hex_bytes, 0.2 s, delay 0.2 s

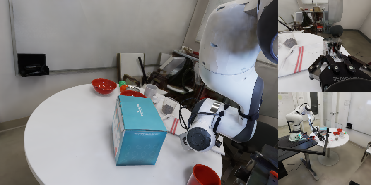R 432 448 624, 54 45 71, 79 0 -61, 36. Camera 504, 10 42 90, 97 -22 0

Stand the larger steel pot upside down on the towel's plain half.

8078008057FD80C80461B
